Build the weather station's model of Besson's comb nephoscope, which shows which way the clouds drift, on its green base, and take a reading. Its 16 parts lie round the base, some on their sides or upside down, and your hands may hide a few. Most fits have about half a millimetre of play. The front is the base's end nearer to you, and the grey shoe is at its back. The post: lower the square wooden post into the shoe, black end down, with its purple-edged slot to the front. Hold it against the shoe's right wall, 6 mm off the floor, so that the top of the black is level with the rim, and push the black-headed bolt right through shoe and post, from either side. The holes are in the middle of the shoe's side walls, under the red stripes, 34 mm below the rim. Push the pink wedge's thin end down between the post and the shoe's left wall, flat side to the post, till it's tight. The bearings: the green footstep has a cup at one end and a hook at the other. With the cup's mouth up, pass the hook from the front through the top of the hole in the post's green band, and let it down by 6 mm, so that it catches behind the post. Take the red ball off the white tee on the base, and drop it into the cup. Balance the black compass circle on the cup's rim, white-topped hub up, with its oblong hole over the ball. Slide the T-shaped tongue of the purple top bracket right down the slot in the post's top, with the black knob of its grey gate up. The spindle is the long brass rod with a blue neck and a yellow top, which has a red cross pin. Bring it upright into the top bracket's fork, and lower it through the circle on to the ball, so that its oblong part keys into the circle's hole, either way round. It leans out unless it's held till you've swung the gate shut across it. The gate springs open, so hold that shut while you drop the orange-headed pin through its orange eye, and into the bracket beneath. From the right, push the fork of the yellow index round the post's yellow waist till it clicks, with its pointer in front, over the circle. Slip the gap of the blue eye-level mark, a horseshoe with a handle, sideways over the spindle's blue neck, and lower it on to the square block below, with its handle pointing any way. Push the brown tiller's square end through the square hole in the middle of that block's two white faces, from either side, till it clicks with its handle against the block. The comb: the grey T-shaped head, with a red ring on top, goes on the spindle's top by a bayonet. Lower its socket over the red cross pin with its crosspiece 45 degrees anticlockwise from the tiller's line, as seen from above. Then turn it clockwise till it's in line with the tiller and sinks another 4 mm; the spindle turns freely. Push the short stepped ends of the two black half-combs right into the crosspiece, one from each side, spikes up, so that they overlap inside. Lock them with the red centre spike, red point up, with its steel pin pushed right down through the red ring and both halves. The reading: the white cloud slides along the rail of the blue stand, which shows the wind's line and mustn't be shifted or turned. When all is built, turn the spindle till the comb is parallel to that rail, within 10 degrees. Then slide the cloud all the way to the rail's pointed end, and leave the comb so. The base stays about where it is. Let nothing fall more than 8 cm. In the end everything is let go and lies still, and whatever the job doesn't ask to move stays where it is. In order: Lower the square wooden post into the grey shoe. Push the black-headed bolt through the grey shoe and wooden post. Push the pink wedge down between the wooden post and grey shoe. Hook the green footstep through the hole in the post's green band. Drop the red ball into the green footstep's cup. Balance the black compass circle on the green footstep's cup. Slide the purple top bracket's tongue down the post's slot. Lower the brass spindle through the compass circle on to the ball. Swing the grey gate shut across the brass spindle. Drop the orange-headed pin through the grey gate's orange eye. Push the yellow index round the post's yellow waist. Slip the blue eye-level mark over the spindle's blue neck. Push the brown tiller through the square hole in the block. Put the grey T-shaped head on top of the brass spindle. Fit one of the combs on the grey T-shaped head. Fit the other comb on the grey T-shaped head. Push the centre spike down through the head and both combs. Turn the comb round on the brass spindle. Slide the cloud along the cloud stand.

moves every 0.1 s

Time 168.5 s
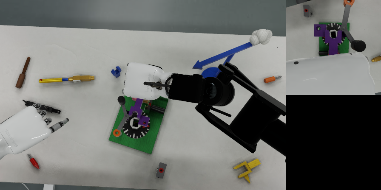C572 R500679308496598482405502532022e581624256 L444681287529593521582464545081e382617206

R501489502 L500500500500500500460
R501484503 L500500500500500500460
R501481504 L500500500500500500474
R508481503500502501500 L500500500500500500492
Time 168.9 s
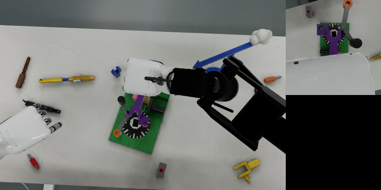C572 R500674309496598482405502532022e581622255 L444681287529593521582464545027e382617206

R514482502
R529486500500504501500 L498507507497496498500
R540488497500507502500 L497514515494492497500
R552491495501509502500e542491472 L495522524491487495500
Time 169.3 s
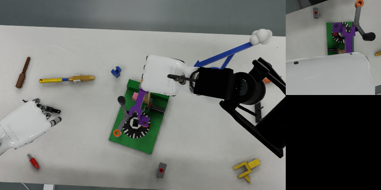C572 R513669307493598482407501538022e590620249 L443685292530594518576465554027e381620210

R559494492501509502500e544492466 L494526530490484493500
R560493489502510501500 L493529533489482493500
R560497486501510500500 L493530534489482493500
R558502481500510500500 L492529536490482494500
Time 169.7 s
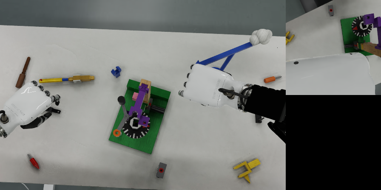C572 R535668300491598484413500549022e606618234 L438697306535593512555470578027e381630221

R557504478501510500500 L491530538490481494500
R555508474500510500500 L490529540490480494500
R553509472500511501500 L490529541489480494500
R549511468500511500500 L490529541490481494500
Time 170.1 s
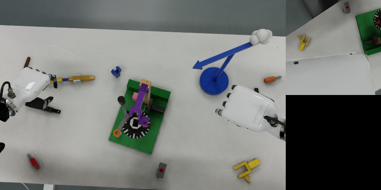C572 R556672288489598485420500560023e616620213 L433710322539592507526481595026e386640233

R548513466500511499500 L490529540490481495500
R545513465500511498500 L491530535490482495500
R542513465499511496500 L493529532490483494500
R533510472499508495500 L494524524492486495500
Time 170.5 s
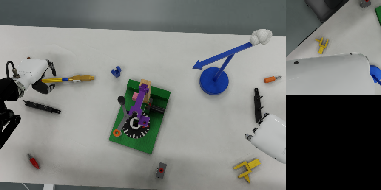C572 R573678274492599486429504570023e619623192 L428723335544590504500495600026e394650244

R526508478499506495500 L498518518494489496500
R513504488500503497500 L500510509497494498500
R504501496 L501502503
hold
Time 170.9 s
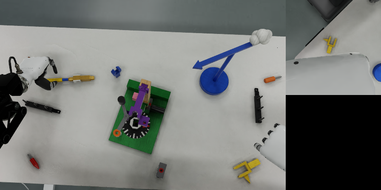C572 R577679270495599485432507573023e618624185 L428727338546589504492499600026e399653248

hold
hold
L501505501
L501511501
L502514500
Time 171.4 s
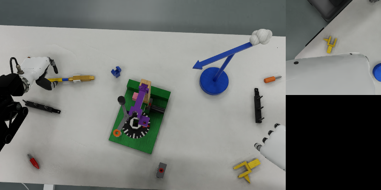C572 R577679270495599485432507573023e618624185 L428729339546588505492499600026e399654248

L502514500
L502512500
L502511499
L502509499
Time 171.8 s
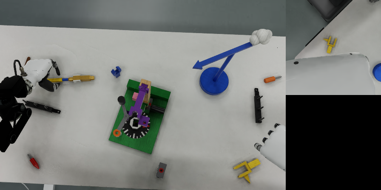C572 R577679270495599485432507573023e618624185 L429733339546588505492499600026e401657249

L502509499
L501505499
L501503499
hold
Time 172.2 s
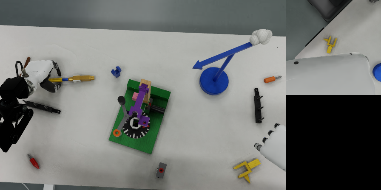C572 R577679270495599485432507573023e618624185 L429735339546588505492499600026e402658249

hold
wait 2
L500501500500500500476
L500500500500500500476
L500500500500500500492
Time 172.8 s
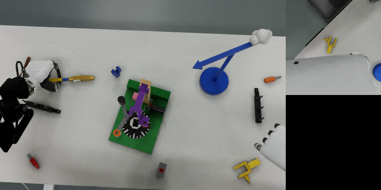C572 R577679270495599486432507573023e618624185 L429735339546589505492499600014e402658249

L500500500500500500492
L500500500500500500492
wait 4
R500500500500500500513 L499495500
R500500500500500500513 L499489500
R496501502497503504507 L499482501
R491502504495506507500 L500478503
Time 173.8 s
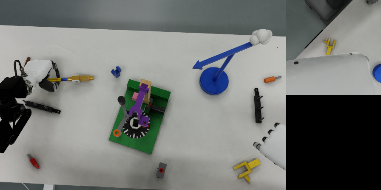C572 R576680270490598483434506575032e618624186 L429731338546589503492500600014e400656249

R491502505494506507500 L508477504501502499492
R491502504494505507500 L515476505502504499492
R491503504494505507500 L529470508503507499492
R491503504494505507500 L537466510503510499492
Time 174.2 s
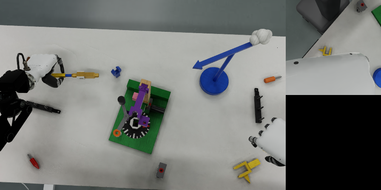C572 R573680272478595477440505580032e619623191 L437722339546589501500499600014e400651250

R491503504494506507500 L542458512503511498492
R491503504494506507500 L543453511503510497492
R492503504493506507500 L542448509504509497492
R492503504493506507500 L541447506504509498492
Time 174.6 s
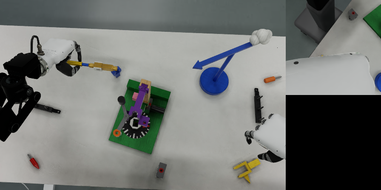C572 R569681274465589471447506585032e619622196 L454704342548588497514496599014e403645254

R488504506490509509500 L539446502504510498492
R485506507487512512500 L539445499504510498492
R484507508486512512500 L538445495504511500492
R484507508485512511500 L538446491504511501492
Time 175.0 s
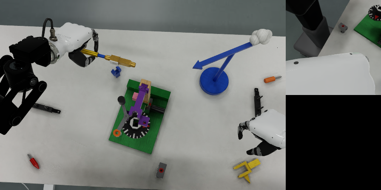C572 R564683278444575465462514591032e619622203 L469684339547588493529492595014e406637257

R484507507484512511500 L538448487505512502492
R484507506484512511500 L538449483506513503492e509473505
R484507507484511511500 L540454478506515505492e511472505
R483506506484511511500 L540460475507517507492
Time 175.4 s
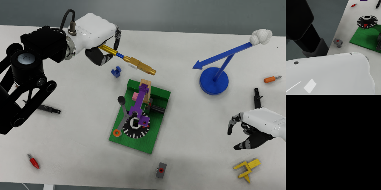C572 R559685281427557462473527592032e618623210 L482667333541591491545489589014e409629259

R483506506484511510500 L540474474508518509492
R483506505483511510500 L538485475509519511492
R482506505483511510500 L537501477509519511492
R481505505483510509500 L535511479509519511492
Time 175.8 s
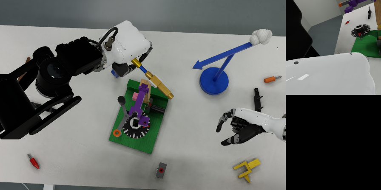C572 R551688283411531467485548586032e617625219 L499662322522597495571487569014e417623262

R480504506483510510500 L533522479508519511492
R480504506483510510500 L533526480508519510492
R480504506482510510500 L531529479507520509492
R479503507482510510500 L531528477507520509492
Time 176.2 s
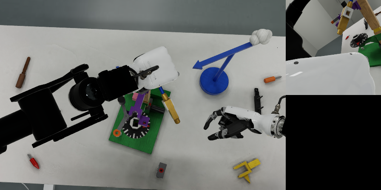C572 R543689286403508477488567573032e614627226 L512673313507600503589492545014e425624265

R479503507484510510500 L528524476507519509492
R479503507485509510500 L527518474507519508492
R484503506487507508500 L521507480507515506492
R487503505490505506500 L516500483506511505492
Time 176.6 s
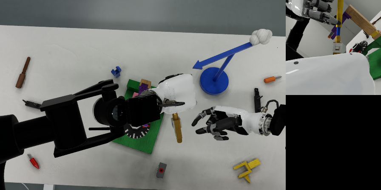C572 R536690289401491490487579560032e612629232 L521680304498599512598499522014e431623267

R493502502495503503500 L508497492504505503492
R497501500 L503498497
hold
L501498501
L501498501
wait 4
R493500499500499500500
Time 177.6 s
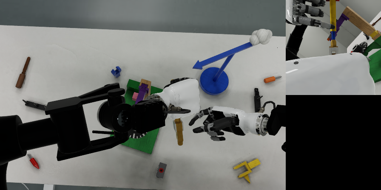C572 R535691289401489492486580558032e611630233 L523679302497599514598501519014e433622267

R487500498501498500500
R485499497
R487499498
R489498499
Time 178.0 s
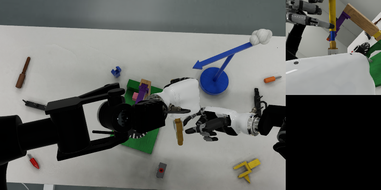C572 R530691289401489491486580558032e610630235 L523679303497599514598500519014e433622267

R490498499
R494499499
R498499499
hold
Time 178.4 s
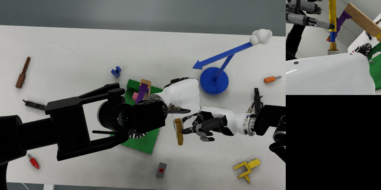C572 R528690289401489491486580558032e609630236 L523679303497599514598500519014e433622267

hold
R500500500500500501464
R500500500500500501464
R500500500500500500483
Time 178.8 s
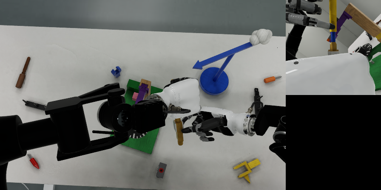C572 R528690289401488491485580558022e609630236 L523679303497599514598500519014e433622267

R500500500500500500483
R500500500500500500483
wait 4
L500500500500500500523
L500500500500500500523
L500500500500500500511
L499501499499500500505
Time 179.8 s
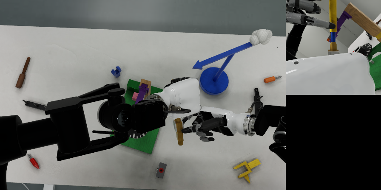C572 R528690289401489491485580558022e609630236 L523679303497599515598500519024e433622267

hold
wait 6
R499509490499499498490 L501496497
R497517480497498497490 L502491494
R495526466496495495490 L502486492
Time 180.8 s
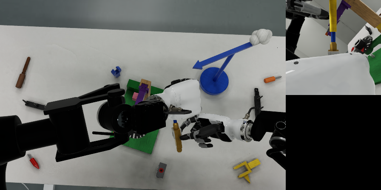C572 R527695283401492488487582556022e609631236 L523677301497599513598500519024e432621266

R494531458497494494490 L502485491
R490532451500492494490 L494486491501501501500
R488531449502490494490 L486487490500501502500
R480525453508489496490 L470490491499500504500
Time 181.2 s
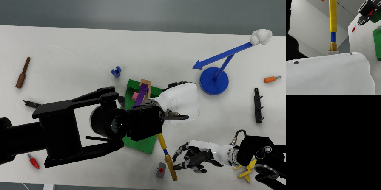C572 R522709264403503476488581557022e610634236 L519672297495599513598503518024e428618264

R474519459515489498490 L458493493499499505500
R470508474518492502490 L447496494499498506500
R469499489519495505490 L442497494500498507500
R471492502520499507490 L440498495501497506500
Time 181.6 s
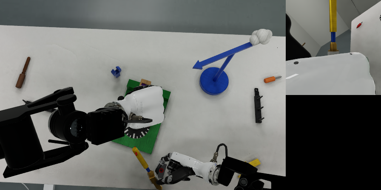C572 R510711258405509470481561577022e607639239 L497671294486598511597512520024e413614257

R472487509520502508490 L440499495501496505500
R477483516519505509490 L440501494500495504500
R480481519518506510490 L441502493500495503500
R485481524517508509490 L441505491499495501500
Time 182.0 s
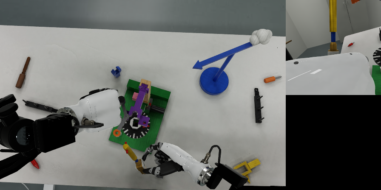C572 R502703267402505481483533593022e605646242 L472671292480598510595517526024e397614243

R489480526517510509490e498528497 L441508490499494499500
R494485522513509507490e502530491 L444514489498494497500
R500496515506508504490 L447519488498495496500
R500496515506507504490 L458521490498496496500
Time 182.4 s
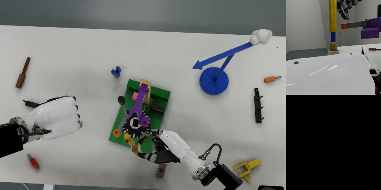C572 R500695277400499493493512599022e605657239 L450677288484599507594513531024e385618226

R500495514507507504490e502536481 L469520491498497497500
R500496521509511505490e497547475 L485511495
R500496527511513506490 L495503498
R494501522508511505490
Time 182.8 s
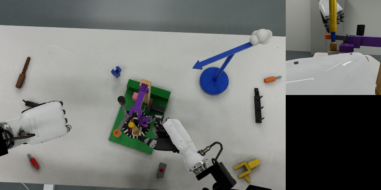C572 R500691288401493508508494599022e603673231 L444681287486599505594511533024e383620220

R489502517507508505490e478538486
R491502507503503503490
R496503500
hold
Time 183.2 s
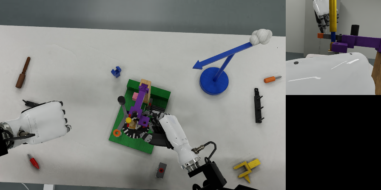C572 R498691291401490512513490599022e598681229 L444681287486599505594511533024e383620220

hold
hold
R500499503
R501500506499500501490
R501500507e497510490
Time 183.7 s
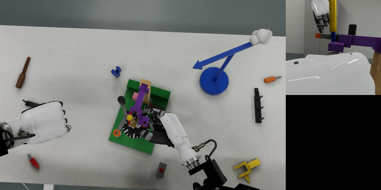C572 R499691293401489512513490599022e598681228 L444681287486599505594511533024e383620220

R501500507499500501490e496513487
R500505501497500501490
R500503500
hold
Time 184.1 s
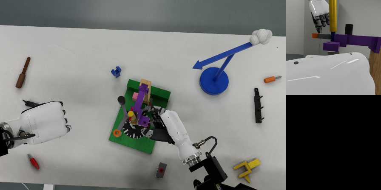C572 R499692294401488512513492599022e597684225 L444681287486599505594512533024e383620220

hold
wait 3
R500501500
R500503500e495511488
R500504499e494514484
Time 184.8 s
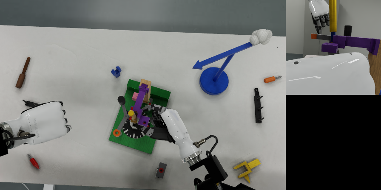C572 R499691294401488512513491599022e596686223 L444681287486599505594512533024e383620220

R499509497
R500508499
R500505501498501501490e494510488
R500506501495500502490e493511487
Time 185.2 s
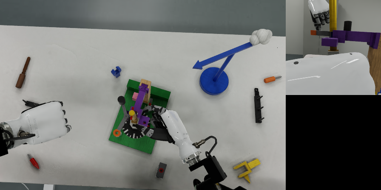C572 R499694295402488513514493599022e594689220 L444681287486599505594512533024e383620220

R499506498496500501490
R500503499
hold
hold
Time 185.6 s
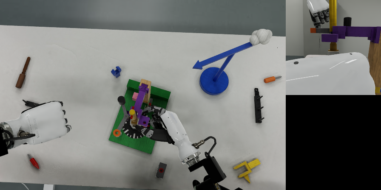C572 R499695294402488513514496599022e593690218 L444681287486599505594512533024e383620220

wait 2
R500502501496499501490
R501503503493499502490
R501503503496499501490
R501505502
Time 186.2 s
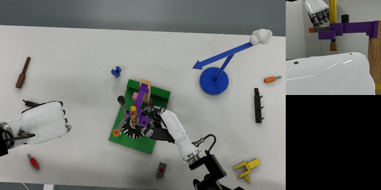C572 R499696295402486513513502599022e593690218 L444681287486599505594512533024e383620220

R501505502
R501505501e496505494
R500503500e497505494
R500502499
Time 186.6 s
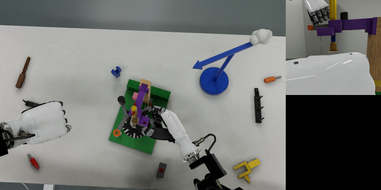C572 R499698295402486513513502599022e592691217 L444681287486599505594512533024e383620220

hold
hold
R500503501
R500506501
R500508501501500500490
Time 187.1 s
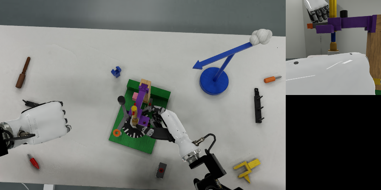C572 R499698296402486513513502599022e592691217 L444681287486599505594512533025e383620220

R500509500
R500507500
R500506500
R500505500
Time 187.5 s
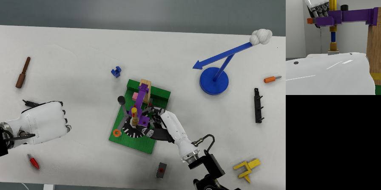C572 R499702296402486512512501599022e591692216 L444681287486599505594512533025e383620220

R500504500
hold
hold
hold
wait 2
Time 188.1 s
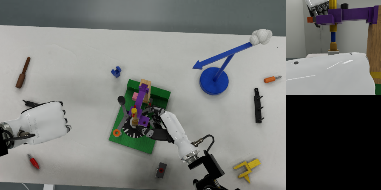C572 R499702296402486512512501599022e591692216 L444681287486599505594512533025e383620220

L503501501497497497492
L507501502494494495492
L511501505491491492500
L515500507489488490500
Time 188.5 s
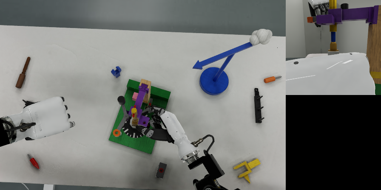C572 R499702296402486512512501599022e591692216 L448681288495600493591507542023e384619223

L516498509488486489500
L518497510488486489500
L518495511488486489500
L518494512488486489500
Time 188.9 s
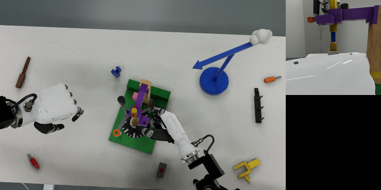C572 R499702296402486512512501599022e591692216 L455680291515596476580502559023e386620230

L518492513487485490500
L518492512487485490500
L519490511487485491500
L518489511486485492500
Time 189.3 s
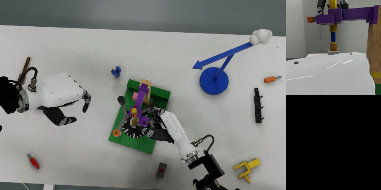C572 R499702296402486512512501599022e591692216 L463676295535586462565507576023e389620236

L519487510486486492500
L518486509486486492500
L518485508485487492500
L519484507484487493500
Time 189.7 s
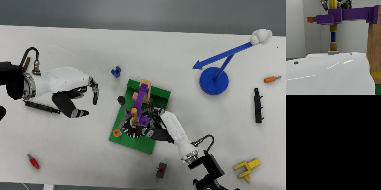C572 R499702296402486512512501599022e591692216 L471670297553571453550519585023e393619242

L519484506484487493500
L519485505484488493500
L520487505483489494500
L521488505482490494500
